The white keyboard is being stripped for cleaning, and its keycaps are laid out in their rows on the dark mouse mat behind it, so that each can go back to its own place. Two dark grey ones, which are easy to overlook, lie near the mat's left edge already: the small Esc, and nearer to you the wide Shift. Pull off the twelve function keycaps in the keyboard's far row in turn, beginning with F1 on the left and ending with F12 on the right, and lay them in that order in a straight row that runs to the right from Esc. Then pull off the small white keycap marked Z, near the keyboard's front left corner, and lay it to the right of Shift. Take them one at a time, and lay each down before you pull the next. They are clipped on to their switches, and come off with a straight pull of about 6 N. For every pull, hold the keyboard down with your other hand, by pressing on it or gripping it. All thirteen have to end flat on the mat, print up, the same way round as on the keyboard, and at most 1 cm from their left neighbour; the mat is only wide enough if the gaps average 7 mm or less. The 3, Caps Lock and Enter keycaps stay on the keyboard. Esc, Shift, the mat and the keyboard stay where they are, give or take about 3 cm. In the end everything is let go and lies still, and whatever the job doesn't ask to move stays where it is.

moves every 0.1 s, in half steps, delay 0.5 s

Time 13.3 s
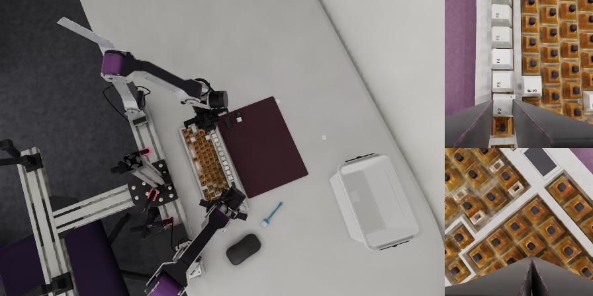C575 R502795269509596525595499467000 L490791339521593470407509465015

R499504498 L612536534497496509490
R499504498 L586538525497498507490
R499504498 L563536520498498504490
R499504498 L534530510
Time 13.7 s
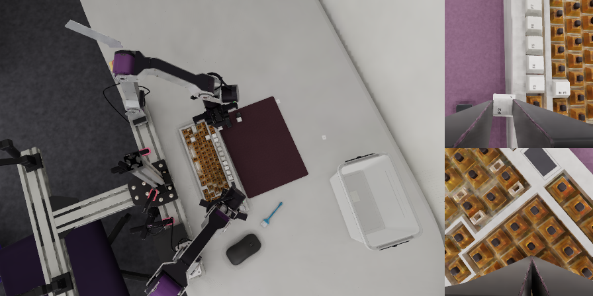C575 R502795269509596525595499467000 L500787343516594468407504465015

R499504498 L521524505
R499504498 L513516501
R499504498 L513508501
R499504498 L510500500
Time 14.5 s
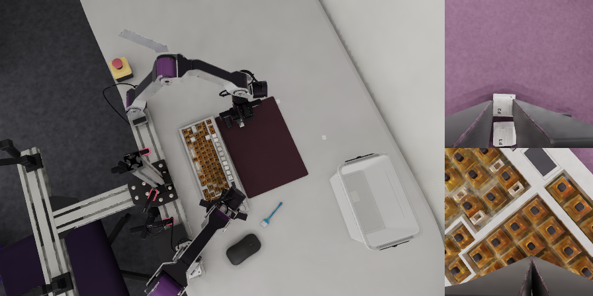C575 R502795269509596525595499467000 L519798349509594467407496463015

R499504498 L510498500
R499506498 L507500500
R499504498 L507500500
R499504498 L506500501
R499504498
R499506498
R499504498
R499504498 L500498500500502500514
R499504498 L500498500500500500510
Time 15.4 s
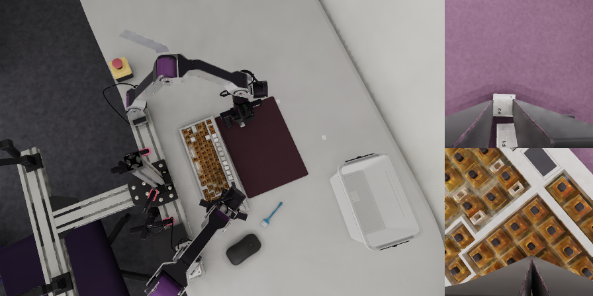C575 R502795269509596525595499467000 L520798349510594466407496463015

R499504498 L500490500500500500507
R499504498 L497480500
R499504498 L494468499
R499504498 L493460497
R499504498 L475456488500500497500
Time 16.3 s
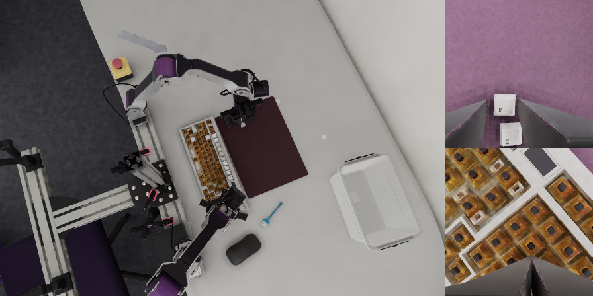C575 R502795269509596525595499467000 L521796349510594466407497464024

R499504498 L380492450504504492500
R499504498 L403506463504504495500
R499504498 L425516472503504498500
R499504498 L455526488
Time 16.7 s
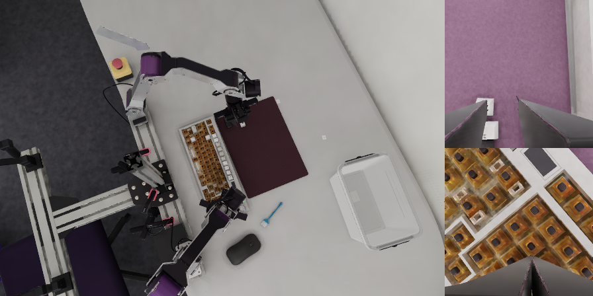C575 R502795269509596525595499467000 L513788344516593467407503463024

R499504498 L468534496
R499504498 L480530502
R499504498 L480526502502498506500
R499504498 L482518503502498506500
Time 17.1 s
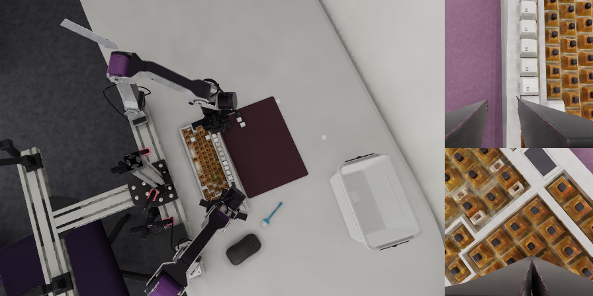C575 R502795269509596525595499467000 L497786336522593469407510464024

R499504498 L481514501502500506500
R499504498 L481510501500500507500
R497504500 L482510503
R499504498 L482508503
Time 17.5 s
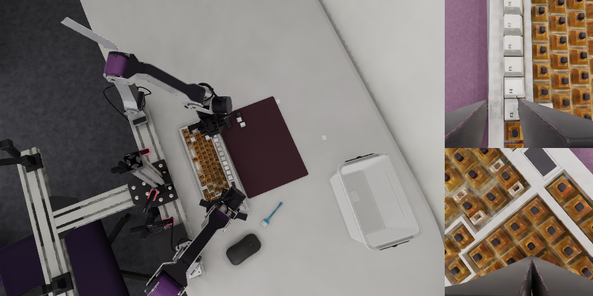C575 R502795269509596525595499467000 L495789335523592469407512465024

R499504498 L484508501
R499504498 L484508501
R499504498 L488506501
R499504498 L494502502
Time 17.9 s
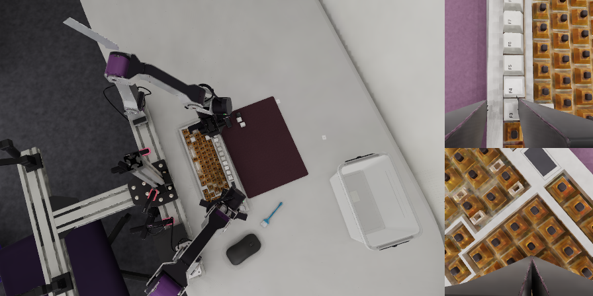C575 R502795269509596525595499467000 L494790335523593470407512465024

R499504498
R497504500
R499504498
R499504498
R499504498 L500500500500500500477
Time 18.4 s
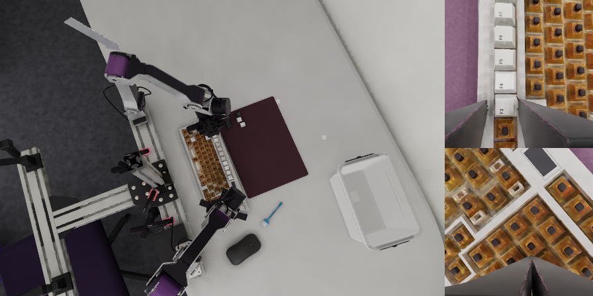C575 R502795269509596525595499467000 L493792335521593470407510465024

R499504498 L499500498500500500477
R499504498 L500498500500500497487
R499504498 L500498500500500497487
R499504498 L499494498500500500487
R499504498 L499488498
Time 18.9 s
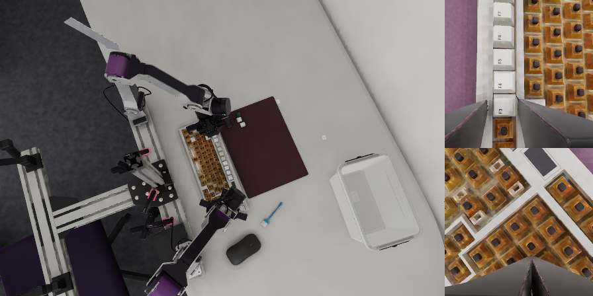C575 R502795269509596525595499467000 L492792335521593470407509465024

R499504498 L500476500
R499506498 L500466500
R499506498 L531468505500500503490
R499506498 L571470511497500500490
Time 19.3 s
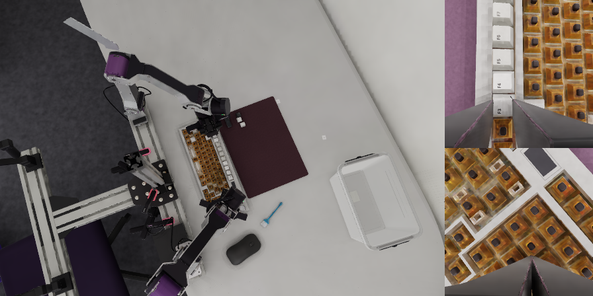C575 R502795269509596525595499467000 L492792335521593470407510465014

R499506498 L608490522495498503490
R499506498 L623508529496498508490
R497504500 L625526532496498508490
R499504498 L618536530496498508490
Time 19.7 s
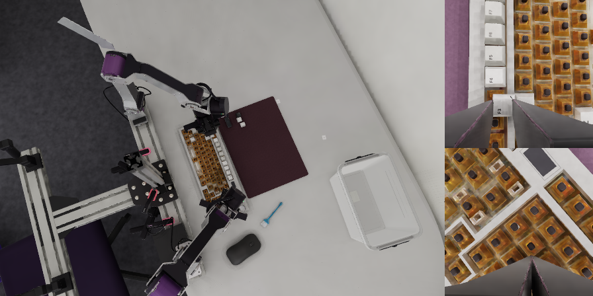C575 R502795269509596525595500467000 L490789335517594470407506465014

R499504498 L589538523497498507490
R499504498 L567536516
R499504498 L537530508
R499504498 L523524501
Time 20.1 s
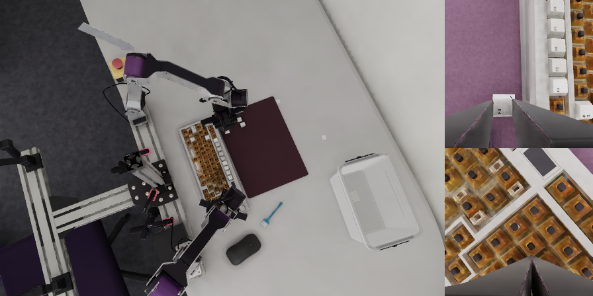C575 R502795269509596525595500467000 L507788339514594468406502465014

L514514500
R499504498 L513508501
R499504498 L512502499
L510500500
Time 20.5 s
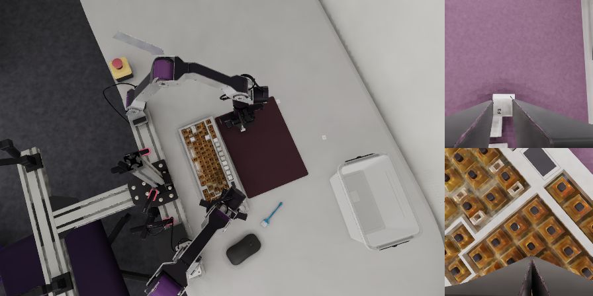C575 R502795269509596525595500467000 L520795343509594467407496464014

L510498500
L509496499
L509496499
L510496500
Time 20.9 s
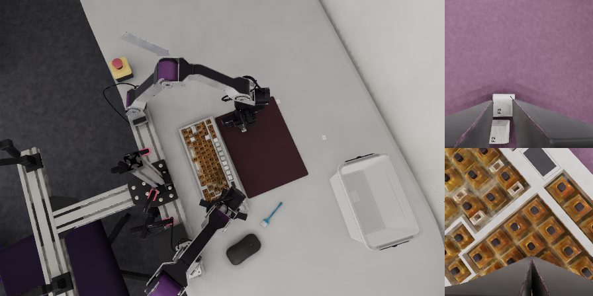C575 R502795269509596525595500467000 L521798343509594467407496464014

L507498500
R497502500 L507498500
L507496500
L504498499
R499504498
R499504498
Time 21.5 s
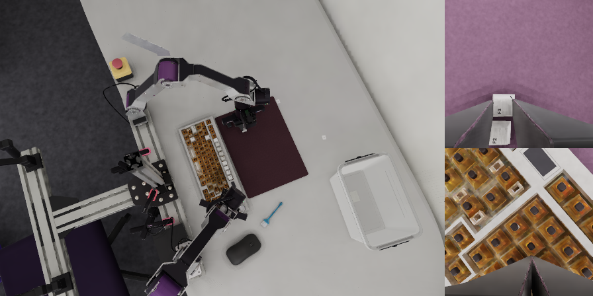C575 R502795269509596525595500467000 L522798343509594466407496464014

R499504498
R499504498 L500500500498500501514
R499506498 L500500500498500501511
R497506500 L498490501500500500508
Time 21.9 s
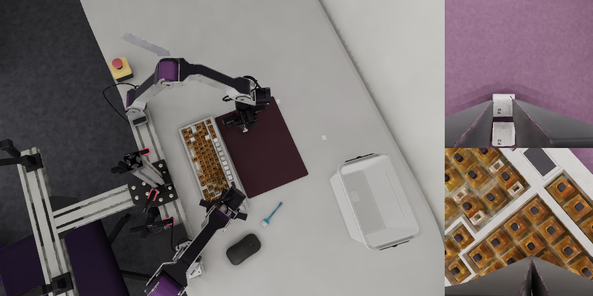C575 R502795269509596525595500467000 L523798343510594466407497464014

R499506498 L498482501
R499506498 L497470500
R499504498 L497462500
R499504498 L478458489502500496500
R499504498 L456456479503500493500
R499504498 L416464463503500493500
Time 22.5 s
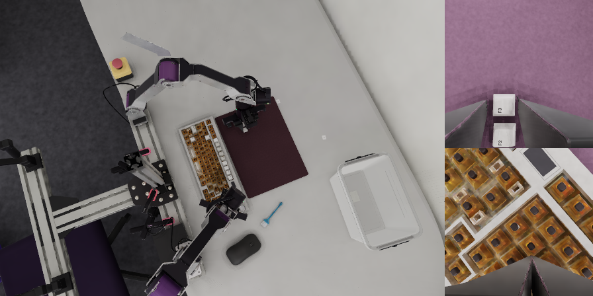C575 R502795269509596525595500467000 L523797343510593466407497464024

R499504498 L390476454503502493500
R499504498 L379488452505504494500
R497504500 L383496455504504492500
R499504498 L406510466504502495500
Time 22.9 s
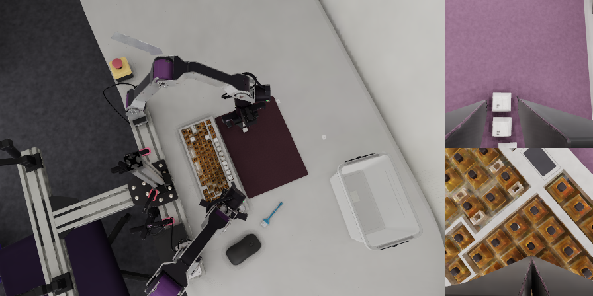C575 R502795269509596525595500467000 L522790343513593466407499464024

R499504498 L425520477503502498500
L456528489
L473534497
L484530501
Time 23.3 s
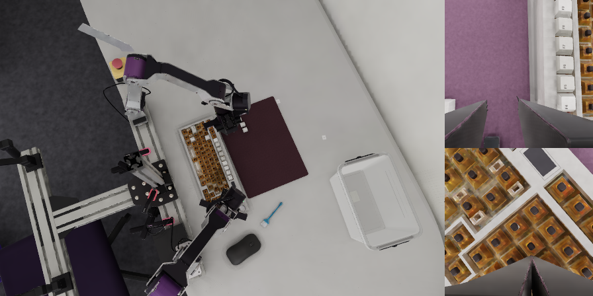C575 R502795269509596525595500467000 L505785335519593469407507464024

L483528504
L485520503
L485514503
L485512503
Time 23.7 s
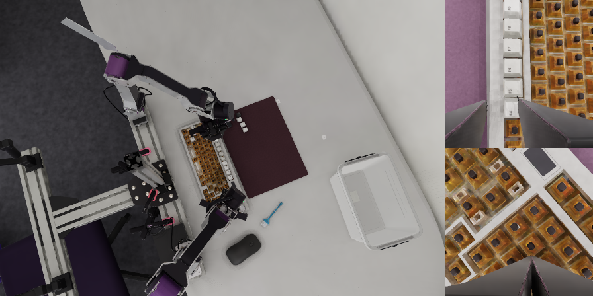C575 R502795269509596525595500467000 L496787330522592469407511465024

L485512503
R499502498 L487510502
L487510502
L490508502
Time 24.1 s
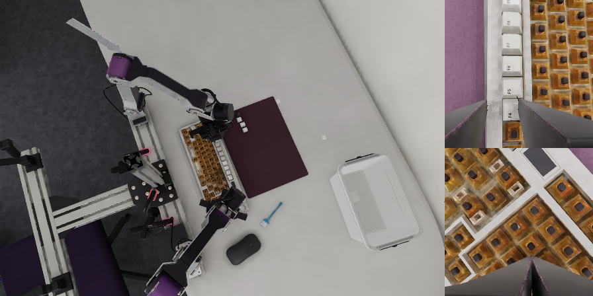C575 R502795269509596525595500467000 L496790330522593469407511465024

L491506501
R497504500 L496502501
R499504498
R499504498
R499506498
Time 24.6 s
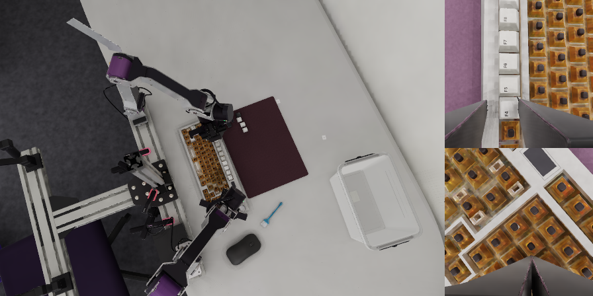C575 R502795269509596525595500467000 L495791330521593470407510465024

R499506498 L500500500500500500476
R499506498 L499500498500500500476
R497506500 L500500500499500498487
R499504498 L500500500499500498487
R499504498 L500494500500500500487
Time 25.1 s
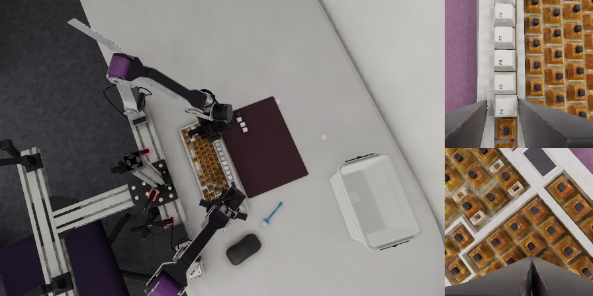C575 R502795269509596525595500467000 L494791330521593470407509465024

R499504498 L499488498
R499504498 L502476499
R499504498 L502466499
R499504498 L531464505498500504490
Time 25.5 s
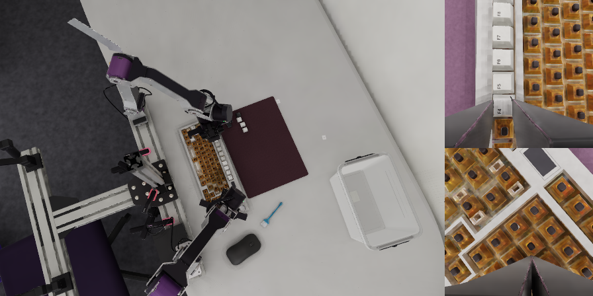C575 R502795269509596525595500467000 L494791330521593470407509465014

R499504498 L567470512497500502490
R499504498 L607490521495498503490
R499504498 L623508526495496506490
R499504498 L626524527494496509490
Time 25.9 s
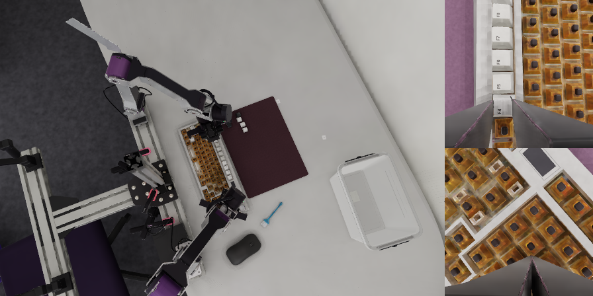C575 R502795269509596525595500468000 L493790330519594470407508465014

L619532527494496509490
R499502498 L590536520497498507490
L566536515
L536530506
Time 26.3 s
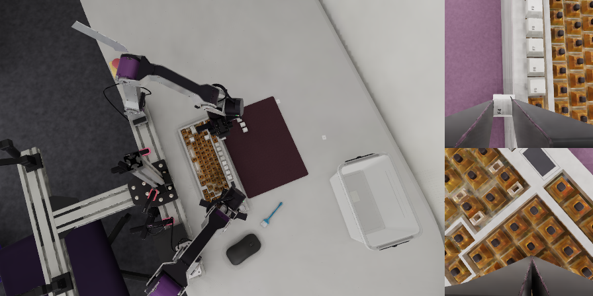C575 R502795269509596525595500468000 L504787333515594469406504465014

L521522502
L513512501
L513506501
L510500500
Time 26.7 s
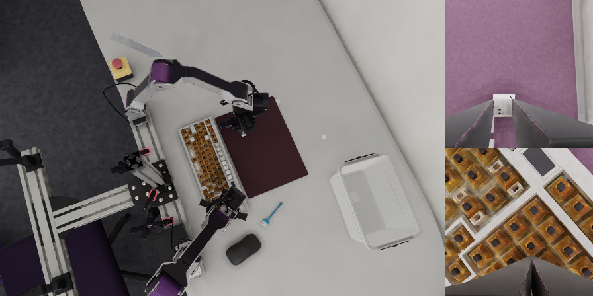C575 R502795269509596525595500468000 L521793337510594467407497463014

L508498501
R499504498 L508498501
R499504498 L508496501
R499504498 L508496501
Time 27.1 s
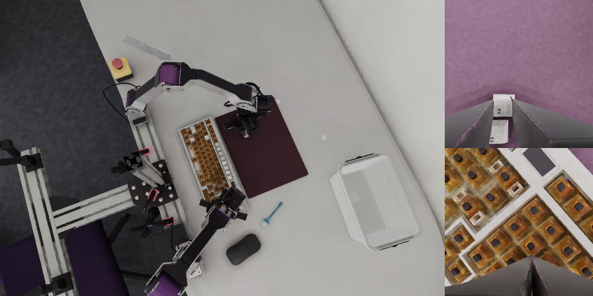C575 R502795269509596525595500468000 L524798338509594467407496463014

R499504498 L508498501
R499504498 L508498501
R499504498 L507498500
R499506498 L507498500
R499506498 L504498499
R499506498
R499504498
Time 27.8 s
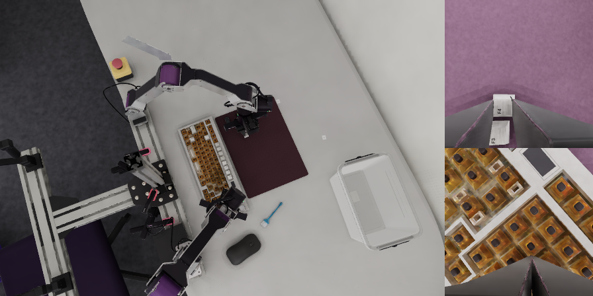C575 R502795269509596525595500468000 L524798338509594466407496464014

R499504498
R499504498
R499504498 L500498500498500501514
L500498500498500501511
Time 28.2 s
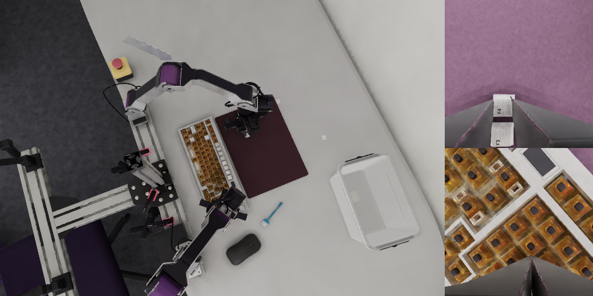C575 R502795269509596525595500468000 L525798338510594466407497464014

R499502498 L500490500500500500508
L497482500
L496472498
L498462497
L475458488500500497500
L456456479501500494500
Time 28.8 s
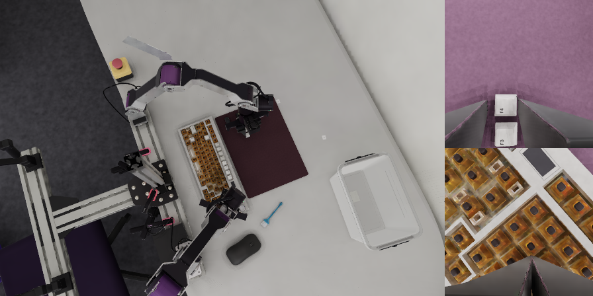C575 R502795269509596525595500468000 L525798338511594466407497464024

R499504498 L416464466503502493500
R499504498 L387476457503502493500
R499504498 L376488455503502493500
R499504498 L380496457504502492500
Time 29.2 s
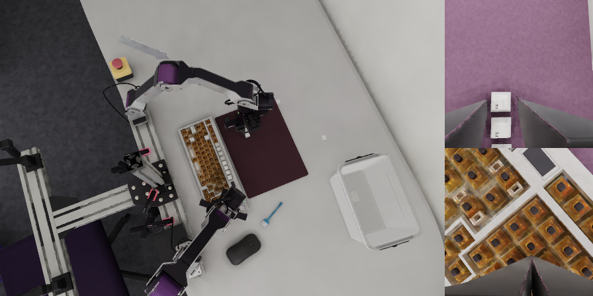C575 R502795269509596525595500468000 L524793338511594466407497463024

R499504498 L403510470504504495500
R499504498 L425520477503504498500
R499506498 L455530492
R499506498 L471534496
